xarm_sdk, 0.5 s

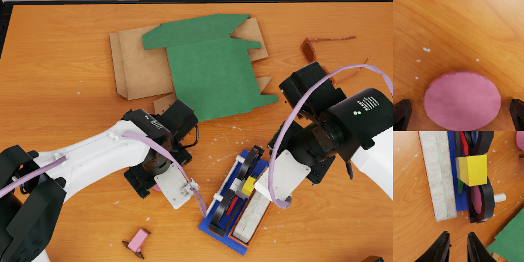R 216 -146 181, 6 26 -96, 60 76 24, 18. L 244 89 17, 1 0 -100, -64 77 0, 89. Camera -7 -6 850, 40 2 -92, 0 -100 -2
right.set_servo_cartesian([215.9, -146.2, 180.8, 165.9, -6.2, 143.5])
right.set_gripper_position(160)
left.set_servo_cartesian([243.9, 89.1, 16.6, -179.7, 0.2, -140.1])
left.set_gripper_position(810)

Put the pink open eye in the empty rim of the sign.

right.set_servo_cartesian([215.7, -146.2, 180.6, 165.9, -6.2, 143.5])
left.set_servo_cartesian([242.4, 89.8, 12.1, -180.4, -0.2, -140.1])
left.set_gripper_position(812)
